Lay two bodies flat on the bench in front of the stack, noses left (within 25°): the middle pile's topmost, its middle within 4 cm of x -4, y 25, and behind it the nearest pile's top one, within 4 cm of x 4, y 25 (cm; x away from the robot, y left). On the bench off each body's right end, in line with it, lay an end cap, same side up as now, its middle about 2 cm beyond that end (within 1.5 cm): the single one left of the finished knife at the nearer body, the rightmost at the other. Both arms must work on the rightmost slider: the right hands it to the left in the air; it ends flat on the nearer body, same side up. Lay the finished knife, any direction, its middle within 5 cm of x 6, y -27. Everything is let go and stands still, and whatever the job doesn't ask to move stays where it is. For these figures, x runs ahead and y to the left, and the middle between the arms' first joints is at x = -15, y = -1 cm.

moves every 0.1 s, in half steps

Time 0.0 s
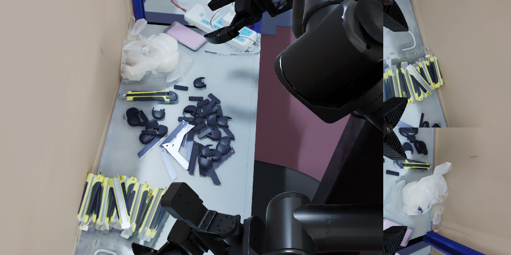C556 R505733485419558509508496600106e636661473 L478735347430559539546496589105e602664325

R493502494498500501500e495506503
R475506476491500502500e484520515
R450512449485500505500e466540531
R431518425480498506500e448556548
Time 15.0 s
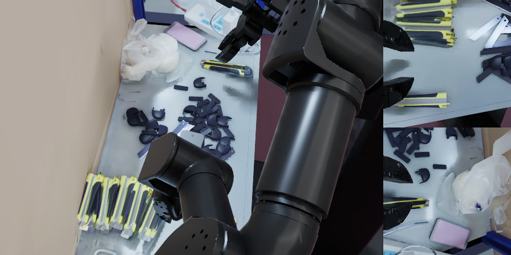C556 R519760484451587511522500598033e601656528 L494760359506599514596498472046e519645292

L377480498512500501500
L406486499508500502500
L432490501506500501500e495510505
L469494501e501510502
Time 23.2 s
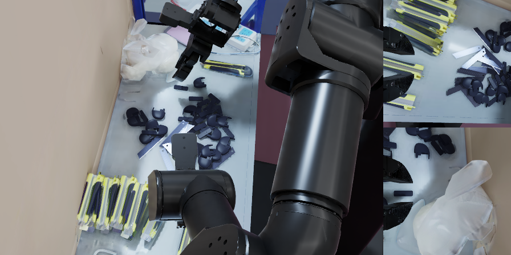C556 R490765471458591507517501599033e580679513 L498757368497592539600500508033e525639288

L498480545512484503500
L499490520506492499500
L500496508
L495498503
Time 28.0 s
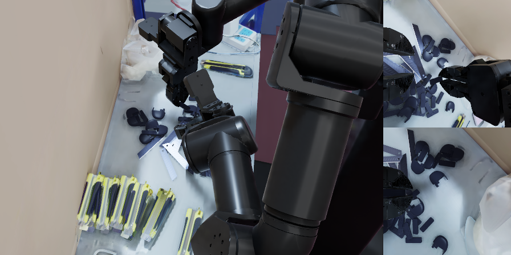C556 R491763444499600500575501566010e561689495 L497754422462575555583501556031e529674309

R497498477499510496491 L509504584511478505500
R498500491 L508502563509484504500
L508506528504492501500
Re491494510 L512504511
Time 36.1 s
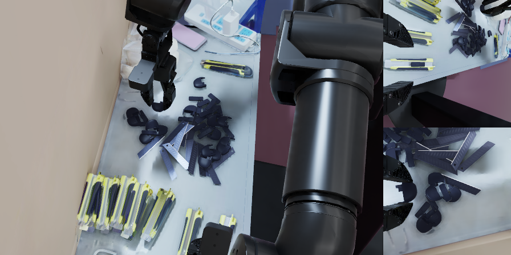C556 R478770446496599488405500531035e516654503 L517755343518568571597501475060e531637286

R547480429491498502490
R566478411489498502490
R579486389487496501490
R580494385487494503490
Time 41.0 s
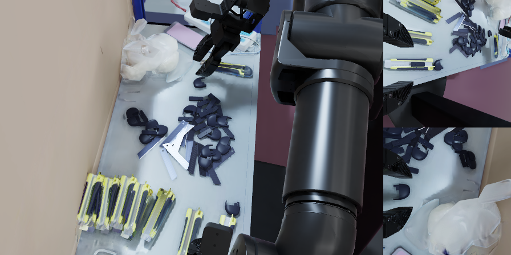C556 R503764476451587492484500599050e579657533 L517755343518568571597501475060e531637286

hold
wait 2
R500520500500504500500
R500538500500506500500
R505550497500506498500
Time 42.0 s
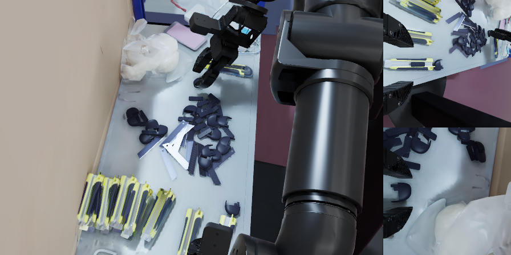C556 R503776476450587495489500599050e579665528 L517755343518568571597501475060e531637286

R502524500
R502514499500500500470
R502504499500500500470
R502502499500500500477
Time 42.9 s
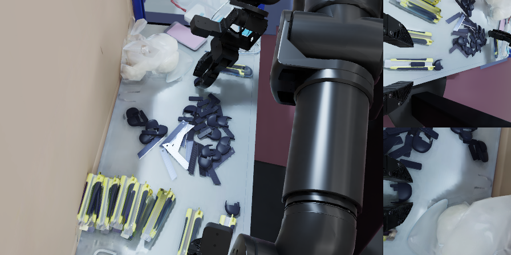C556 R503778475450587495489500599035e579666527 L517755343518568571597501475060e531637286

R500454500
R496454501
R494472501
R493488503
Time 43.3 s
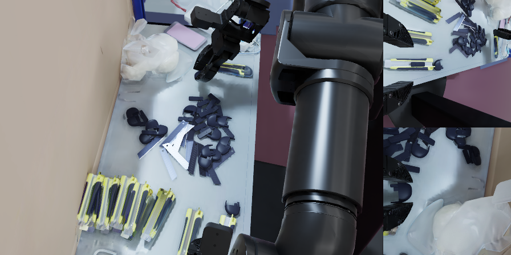C556 R504771475450587494489500599035e579661530 L517755343518568571597501475060e531637286

R497496503
R497496503
R497496503
R498496501
R498496501
R498498501
R497498503
R497498503
R497498503
R498498501
R498498501
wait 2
R497492479500492500490
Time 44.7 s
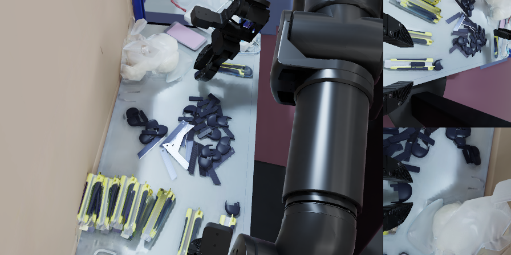C556 R504770475450587494488500599035e579662530 L517755343518568571597501475060e531637286

R497486458500484500490
R497482417498470500490
R501482387498460500490
R498486368498456501490
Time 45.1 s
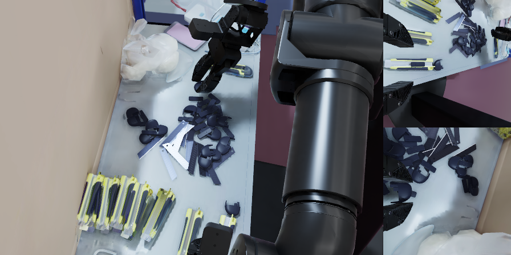C556 R504767462453587486470499595035e575664529 L517755343518568571597501475060e531637286

R498492364498454501490
R499496362498454500490
R497498362500454500490
R497500364500454502490
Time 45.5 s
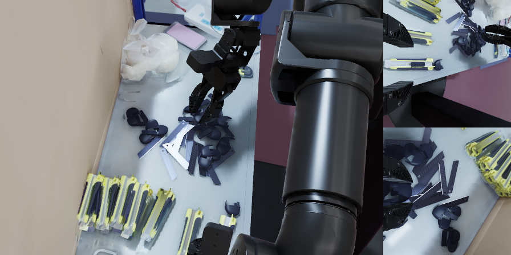C556 R504767431461587469438500578035e562675518 L517755343518568571597501475060e531637286

R498500366498452501490
R500502369500452500490
R498500368502454500490
R498500366500454500490
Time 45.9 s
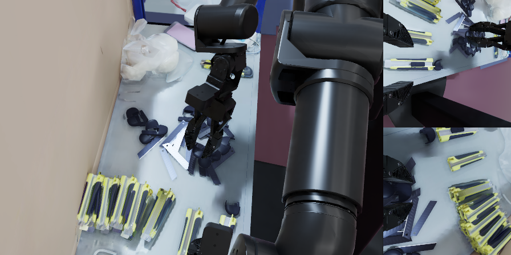C556 R504767404474587458415501553035e546680502 L517755343518568571597501475060e531637286

R500502369500452500490
R497510378501456502490
R498516385501458502490e435494399
R500540430502474500490
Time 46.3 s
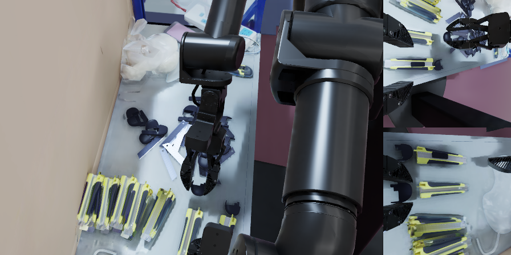C556 R504769380487586451404500526035e532681484 L517755343518568571597501475060e531637286

R498560473502490500490
R503560503
R508542502
R507520497
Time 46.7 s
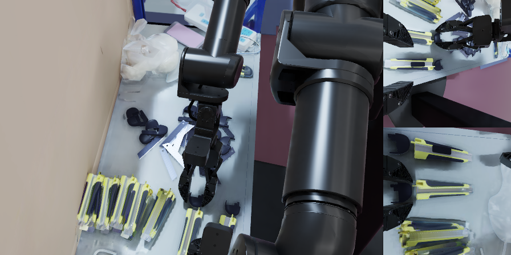C556 R503778379488587452403500524035e532681479 L517755343518568571597501475060e531637286

R506508499
R505502497
R505502497
R505502497
R504502499
R506502499
R504502499
R504502499
R504502499
R504502499
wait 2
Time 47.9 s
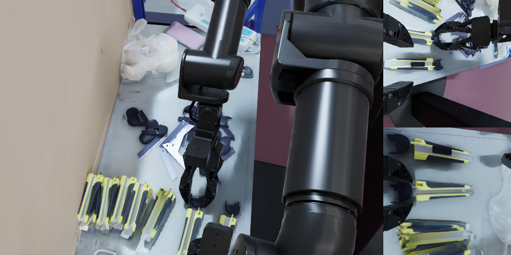C556 R504778378488587452403500524035e532682479 L517755343518568571597501475060e531637286

hold
hold
R501500502500500500516
R500500502500500500516
R500482502500500500513
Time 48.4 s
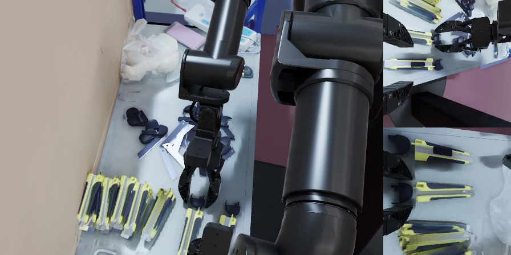C556 R505778378489587452403500523046e532682479 L517755343518568571597501475060e531637286

R498464500500500500506
R493430504
R493408511
R494404525497500503508
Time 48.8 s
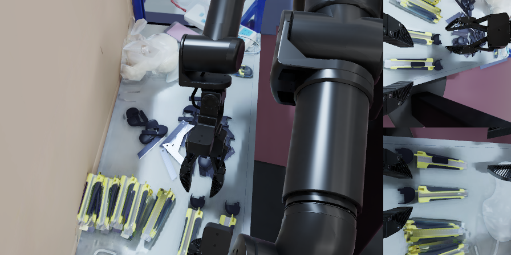C556 R506766381490587452403501523050e530679484 L517755343518568571597501475060e531637286

R498410536497500503508
R496434536500500502509
R495450521498500501505
R493472511e507498516
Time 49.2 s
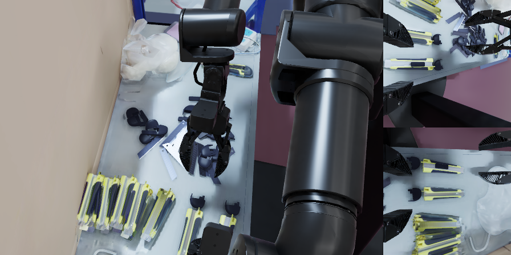C556 R507754387489587452403501523059e530677491 L517755343518568571597501475060e531637286

R493488504
R496496499
R498496500
R496496501
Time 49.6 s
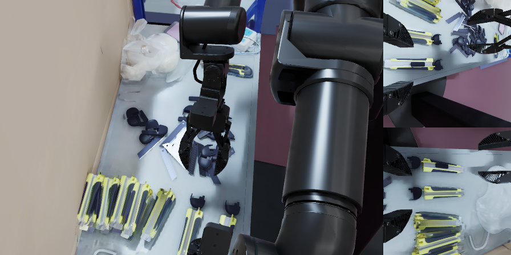C556 R507754387489587452403501523059e531677492 L517755343518568571597501475060e531637286

R496496501
R496496501
R496496499
R496496499
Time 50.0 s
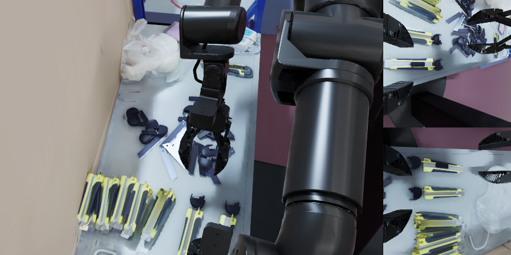C556 R507754387489587452403501523059e531677492 L517755343518568571597501475060e531637286

R496496499
R496496499
R496498499
R496498499
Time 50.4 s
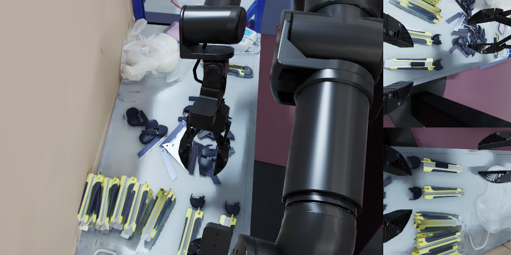C556 R507754387489587452403501523059e531677492 L517755343518568571597501475060e531637286

R496498499
R496498499
R496498499
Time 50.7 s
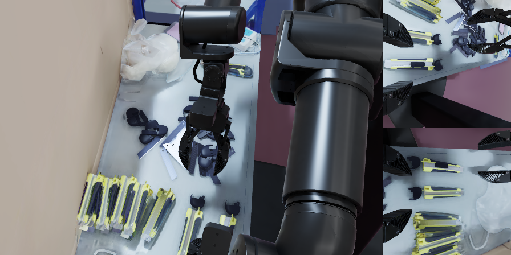C556 R507754387489587452403501523059e531677492 L517755343518568571597501475060e531637286

done
